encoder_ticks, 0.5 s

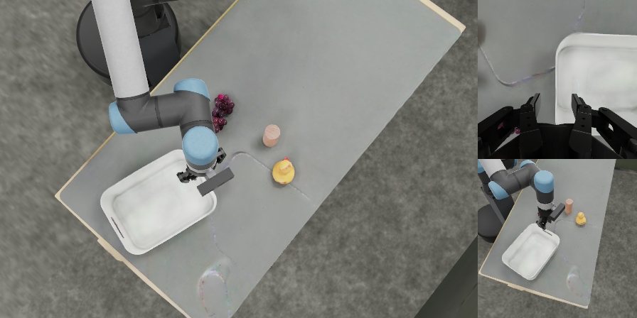R joints -195 -76 107 -123 -94 -23, 560 -24 148, 2 -7 -100, 14 -99 8, 45. Camera 779 -16 1461, -16 7 -99, 41 91 0
-165,1184,3267,645,980,1790,45

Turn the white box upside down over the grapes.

-172,1251,3320,526,980,1783,43
